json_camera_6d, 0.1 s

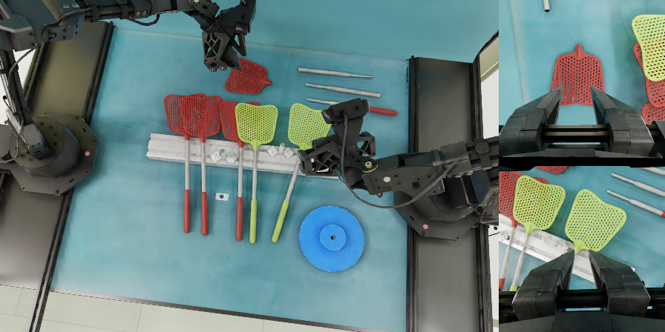R 153 -50 811, -27 -34 90, 95 -27 18, 19. L -21 -266 933, 53 38 76, -24 92 -30, 35. Camera 897, 1 -29 -96
{"right": {"position": [0.153, -0.050, 0.811], "rotation": [-0.182, -0.899, -0.398, 0.946, -0.270, 0.178], "gripper": 0.019}, "left": {"position": [-0.021, -0.266, 0.933], "rotation": [0.816, 0.023, -0.578, -0.239, 0.924, -0.300], "gripper": 0.035}}

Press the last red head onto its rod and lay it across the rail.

{"right": {"position": [0.171, -0.074, 0.822], "rotation": [-0.315, -0.856, -0.409, 0.889, -0.417, 0.188], "gripper": 0.018}, "left": {"position": [-0.021, -0.265, 0.933], "rotation": [0.816, 0.024, -0.578, -0.239, 0.924, -0.299], "gripper": 0.035}}
